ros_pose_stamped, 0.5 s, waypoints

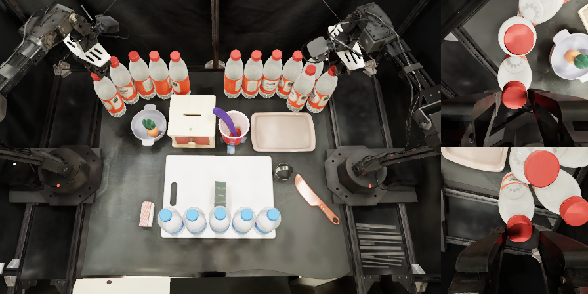R 277 -367 226, -1 0 -100, 96 27 -1, 30. L 258 349 227, 0 0 -100, -61 -79 0, 30. Camera -291 -10 1020, 37 -1 -93, 0 -100 1
right_pose: {position: {x: 0.2768, y: -0.3671, z: 0.2256}, orientation: {x: -0.603, y: -0.798, z: 0.004, w: 0.004}}
right_gripper: {position: 0.0296}
left_pose: {position: {x: 0.2578, y: 0.3494, z: 0.2270}, orientation: {x: 0.947, y: -0.322, z: 0.000, w: 0.001}}
left_gripper: {position: 0.0295}

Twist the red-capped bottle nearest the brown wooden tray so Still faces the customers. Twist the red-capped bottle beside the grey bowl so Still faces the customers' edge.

right_pose: {position: {x: 0.2769, y: -0.3664, z: 0.2299}, orientation: {x: -0.089, y: -0.996, z: 0.001, w: -0.001}}
right_gripper: {position: 0.0185}
left_pose: {position: {x: 0.2598, y: 0.3503, z: 0.2295}, orientation: {x: 1.000, y: -0.013, z: 0.002, w: 0.001}}
left_gripper: {position: 0.0189}
